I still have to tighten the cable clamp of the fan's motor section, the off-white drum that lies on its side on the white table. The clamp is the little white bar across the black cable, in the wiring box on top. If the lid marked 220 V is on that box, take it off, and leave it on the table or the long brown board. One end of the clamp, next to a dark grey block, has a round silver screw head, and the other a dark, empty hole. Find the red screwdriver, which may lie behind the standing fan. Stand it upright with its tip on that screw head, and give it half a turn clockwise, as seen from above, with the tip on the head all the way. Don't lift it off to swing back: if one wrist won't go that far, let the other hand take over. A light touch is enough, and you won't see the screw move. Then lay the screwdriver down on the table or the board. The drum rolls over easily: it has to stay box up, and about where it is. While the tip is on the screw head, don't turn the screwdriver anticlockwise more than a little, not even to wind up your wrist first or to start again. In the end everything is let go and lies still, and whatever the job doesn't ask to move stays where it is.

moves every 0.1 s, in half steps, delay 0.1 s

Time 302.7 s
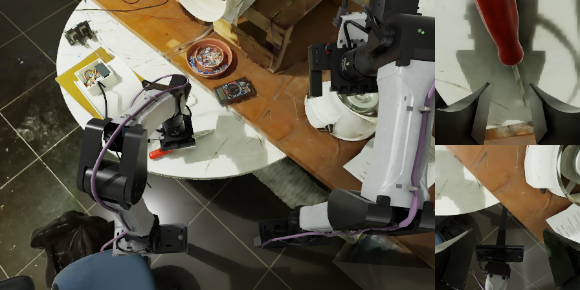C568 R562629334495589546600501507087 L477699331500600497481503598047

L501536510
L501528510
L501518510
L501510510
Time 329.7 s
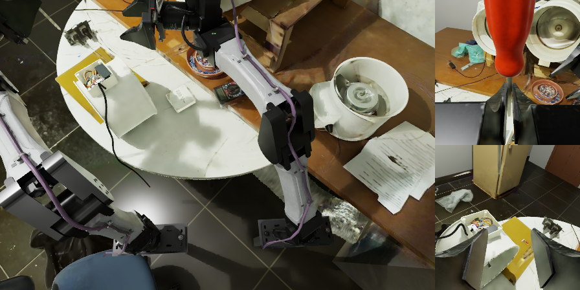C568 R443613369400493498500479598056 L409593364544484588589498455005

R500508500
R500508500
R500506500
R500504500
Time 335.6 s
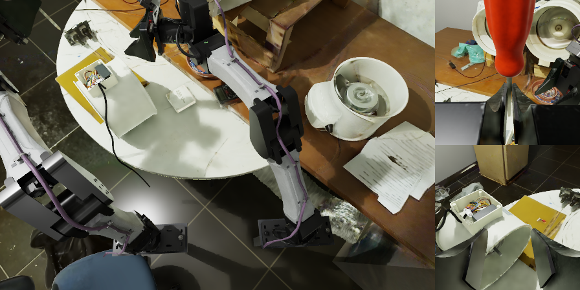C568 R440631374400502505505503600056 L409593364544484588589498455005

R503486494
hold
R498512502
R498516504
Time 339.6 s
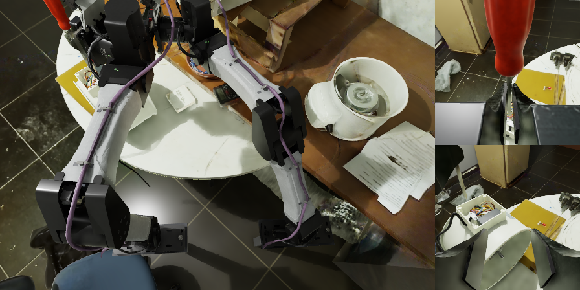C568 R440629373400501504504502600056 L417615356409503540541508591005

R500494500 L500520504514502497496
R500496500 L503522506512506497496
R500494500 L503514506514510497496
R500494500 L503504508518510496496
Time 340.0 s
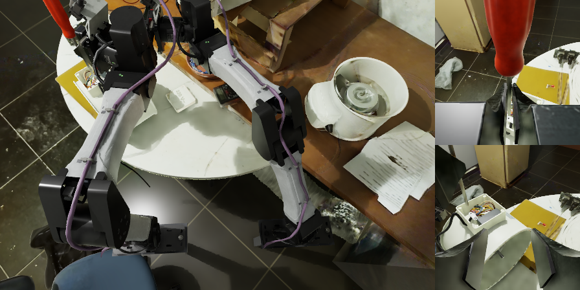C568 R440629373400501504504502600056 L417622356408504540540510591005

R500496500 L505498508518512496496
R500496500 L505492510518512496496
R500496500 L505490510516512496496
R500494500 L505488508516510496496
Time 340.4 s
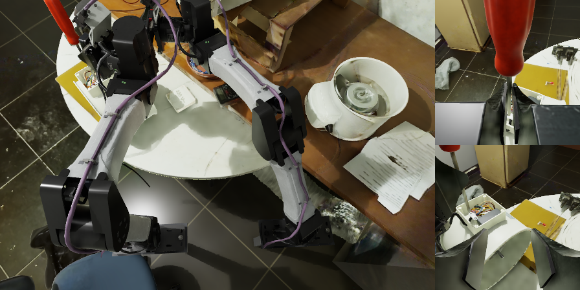C568 R440629373400501504504502600056 L418625356410504543543509590005

R500496500 L503486508516510496496
R500496500 L503484508514508497496
R500496500 L501482508514506497496
R500496500 L501482506514506497496
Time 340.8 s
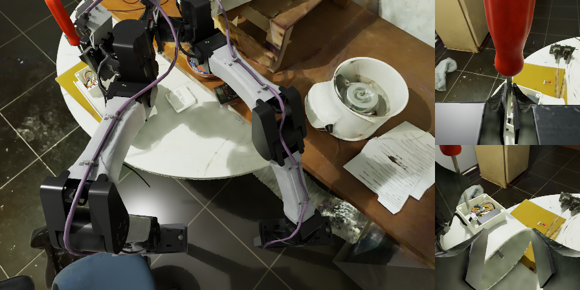C568 R440629373400501504504502600056 L418625356410504544544508589005

R500496500 L501482506514506497496
R500496500 L501482506514506497496
R500496500 L500482504512504497496
R500496500 L498488504508502499496
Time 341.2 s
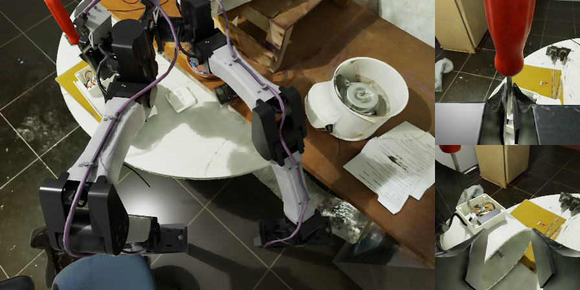C568 R440629373400500504504502600056 L418624356411503546546504589005

L498494504
hold
hold
hold
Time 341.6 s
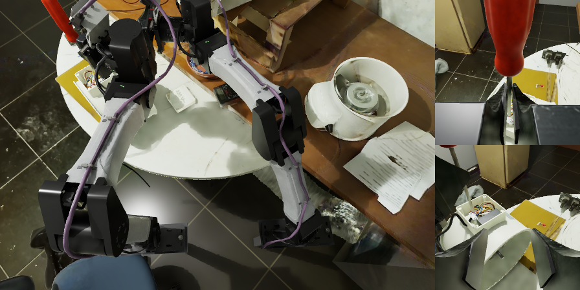C568 R440629373400500504504502600056 L418623357412502547547501588005

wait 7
L500506500
L500510500
L500514500
L500518500
L500518500
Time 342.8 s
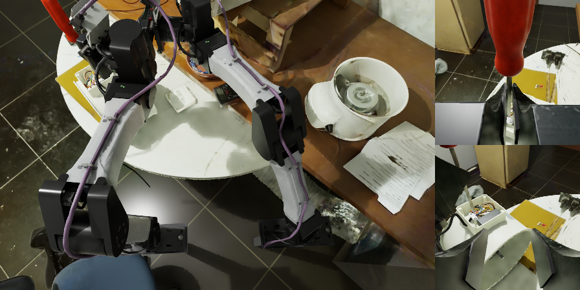C568 R440629373400500504504502600056 L418623357412502547547501588005

L502518500
L502518500
L500520500
L500518500
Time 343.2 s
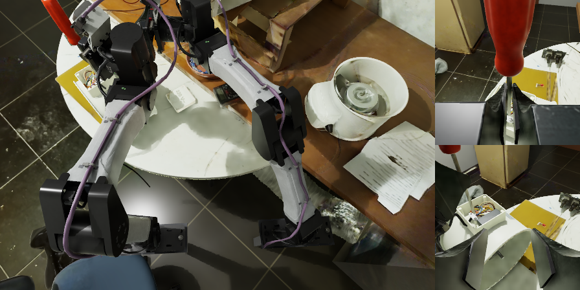C568 R440629373400500504504502600056 L418625357412502547547501588005

L500516500
L500514502
L500516502
L500514502
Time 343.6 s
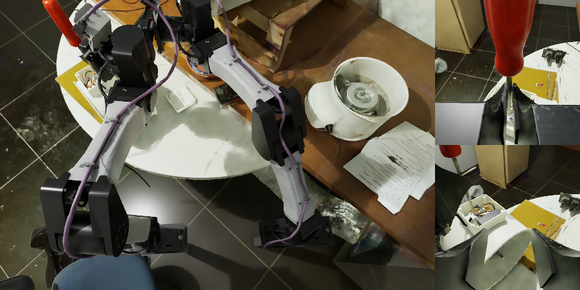C568 R440629373400500504504502600056 L418626357412501547547500588005

L502516502
L500514502
L500514502
L502514502
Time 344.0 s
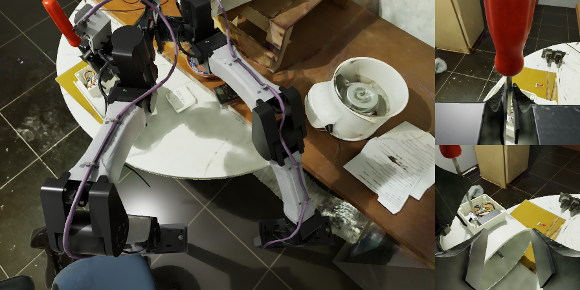C568 R440629373400500504504502600056 L418626357412501547547500588005

L500514502
L500512502
L502510502
L500508502
L500506502
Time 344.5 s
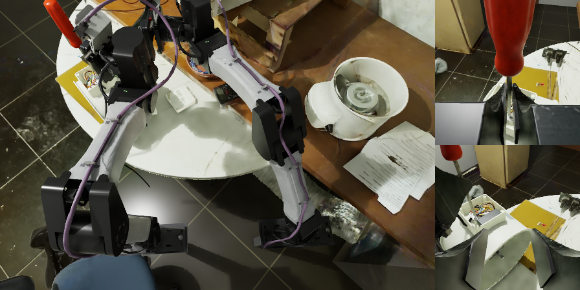C568 R440629373400500504504502600056 L418626357412501547547501588005

L502506502
L502506500
L502506500
L502506500
L502506500
L502506500
L500506500
L500506500
L500506500
L500506500
L500506500
L500506500
L500506500
L500506500
L500506500
L502504500498502500496
L502504500
L502504500498504500496
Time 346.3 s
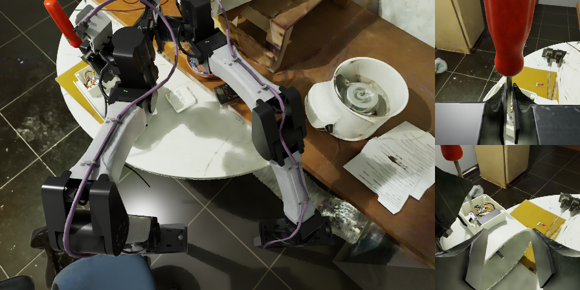C568 R440629373400500504504502600056 L418627357412501547547501588005

L502502500
L504502500498506500496
L504502500498508498496
L504502502498510498496
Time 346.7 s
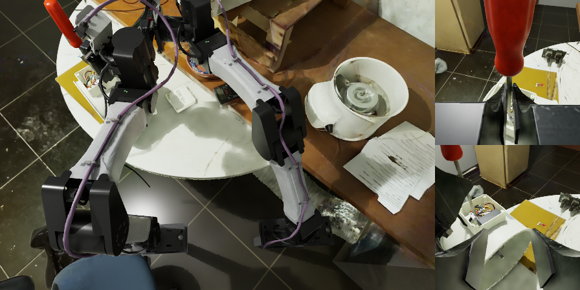C568 R440629373400500504504502600056 L418627357412501547547500588005

L506500501498512498496
L506498501498512500496
L506498501498512500496
L504498504498512498496
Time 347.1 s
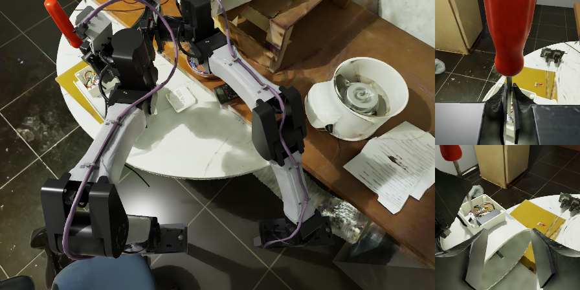C568 R440629373400500504504502600056 L418627357413501549549500587005

L504500504496512500496
L504498504498512500496
L504498502498514500496
L504498502498514498496
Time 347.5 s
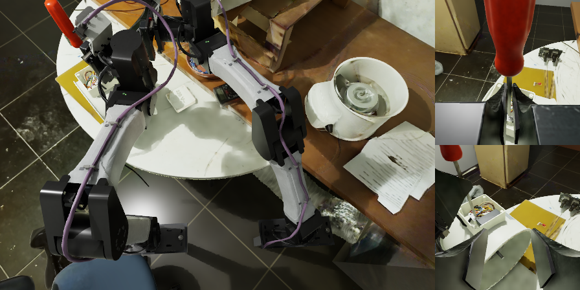C568 R440629373400500504504502600056 L418627357414501551551500586005

L502500502496512498496
L502498502498510500496
L504498502498508500496
L504498500498508500496
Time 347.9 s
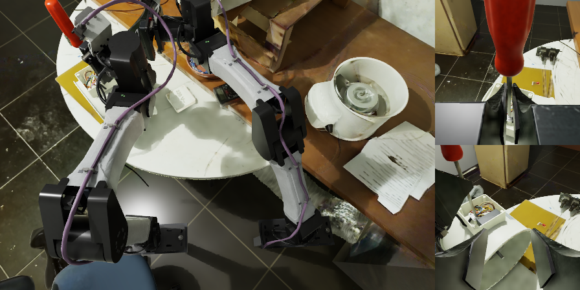C568 R440629373400500504504502600056 L418627357415501553553500585005

L502498500498506500496
hold
hold
hold
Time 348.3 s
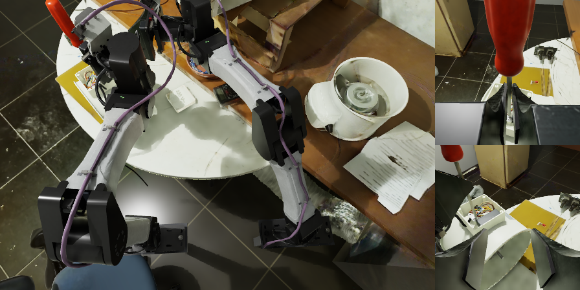C568 R440629373400500504504502600056 L419627357417501555555501583005

hold
hold
hold
hold
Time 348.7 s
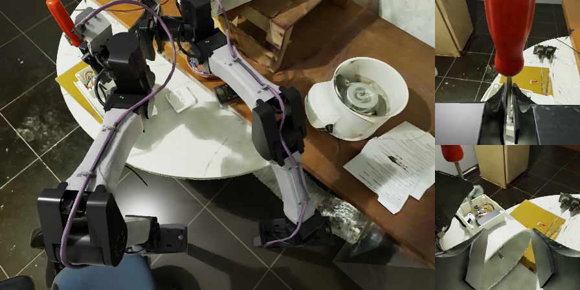C568 R440629373400500504504502600056 L419627357417502556556502583005

L500496498
L500494498
L498494498
L498492500
L498490500
L498490500
L500490500
L500490500
L498490500
L498490500
L498490500
L498490500
L498490498
L498492498
L498492498
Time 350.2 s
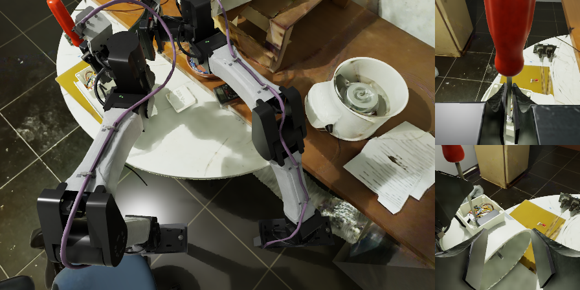C568 R440629373400500504504502600056 L419627358417502556556503583005

L498492498
L498492500
L500494500
L500494500
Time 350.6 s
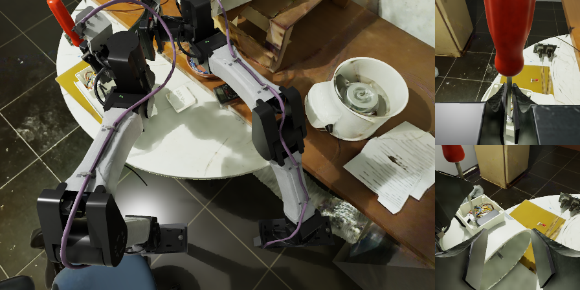C568 R440629373400500504504502600056 L419627357417502556556503583005

L498494500
L500494500
L500494500
L498494500
L498494500
L500494500
L500494500
L500494500
L500494500
L500494500
L500494502
L500494502
L502494502
L502492502
L502492502
L504492502
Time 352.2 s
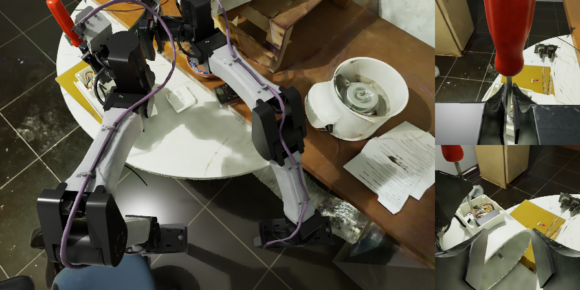C568 R440629373400500504504502600056 L419626357417502556556503583005

L504494502
L506496499
L506498499
L504498500
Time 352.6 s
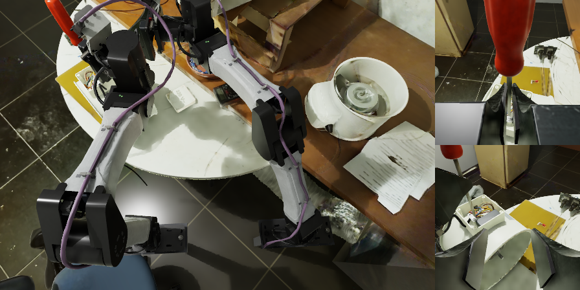C568 R440629373400500504504502600056 L419626357417502555555502583005

L504498500
L504498500
L504498500
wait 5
L504498500
L504498498
L504498498
hold
L502500498
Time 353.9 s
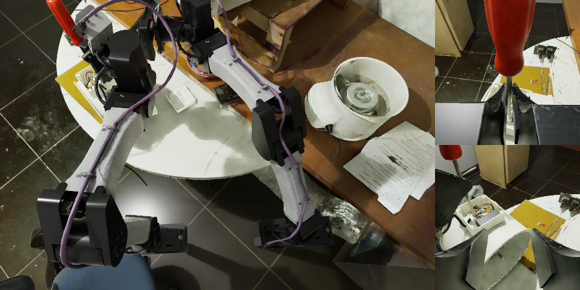C568 R440629373400500504504502600056 L419626357417502555555502583005

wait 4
L502500496
L502502496
L502502496
L500502496
L500504496
L500506496
L500508496
L500510496
L500510496
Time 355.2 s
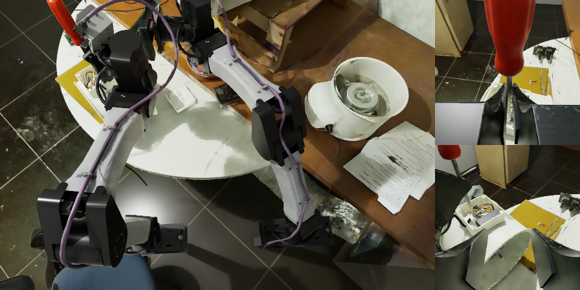C568 R440629373400500504504502600056 L420625357417501555555501583005

L500512496
L500512496
L500512496
L500512496
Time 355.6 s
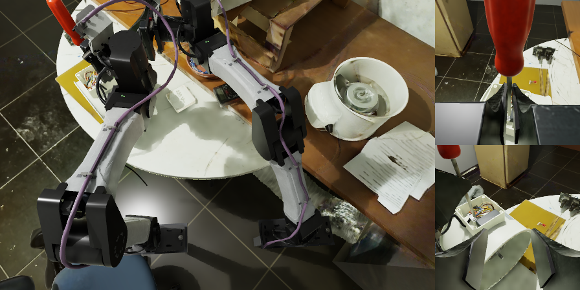C568 R440629373400500504504502600056 L420625357417501555555501583005

L500510498
L500506498
hold
hold
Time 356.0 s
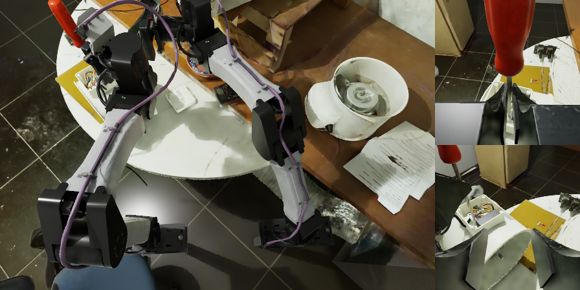C568 R440629373400500504504502600056 L420626357417502555555502583005

hold
hold
hold
L500504500
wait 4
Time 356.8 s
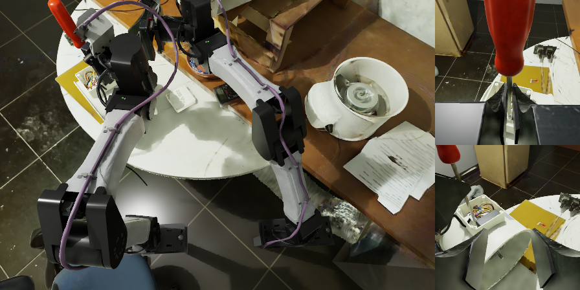C568 R440629373400500504504502600056 L420626356417501555555501583005

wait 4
L500502502498502500496
hold
L500504502498506500496
L500502502498506500496
L500502502498508500496
L500502504498508500496
L500504504498510500496
L503504506498510500496
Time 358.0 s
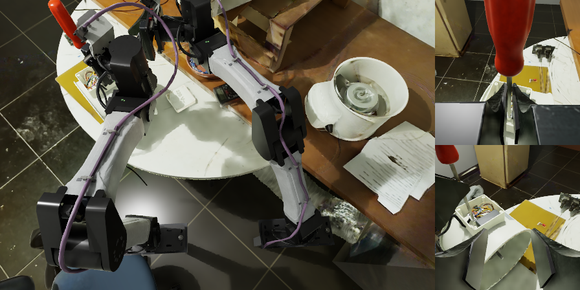C568 R440629373400500504504502600056 L420626356418501557557501582005

L501502506496510500496
L499502506496508500496
L498502504496508500496
L498502502496508500496
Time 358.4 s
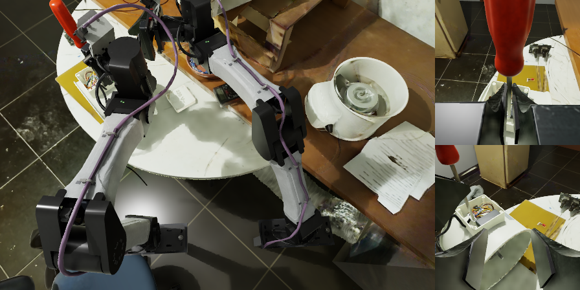C568 R440629373400500504504502600056 L421626357420501560560501580005

L498502500498508500496
L498502500498506500496
L500502500498506500496
hold
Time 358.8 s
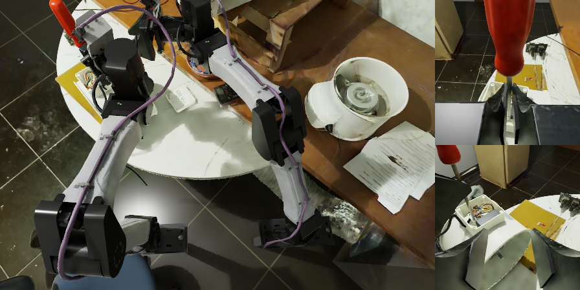C568 R440629373400500504504502600056 L421626357422502563563501578005

L500502500498504500496
L500502500498504500496
L500502500500506500496
hold
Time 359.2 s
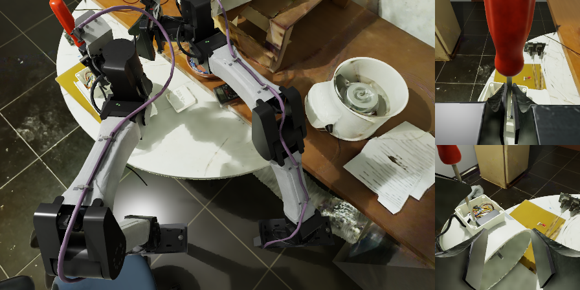C568 R440629373400500504504502600056 L421626357424502565565501576005

L500502500500506500496
hold
L500502500500506500496
hold
